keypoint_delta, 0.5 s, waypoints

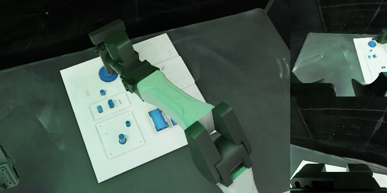R -120 714 462, -49 47 73, 83 2 55, 12. L -306 544 93, -24 65 72, 95 0 32, 73. Camera 767, 0 91 42, 100 0 0

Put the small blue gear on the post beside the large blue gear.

R501519498512510502492510489 L500500500504500501496500499
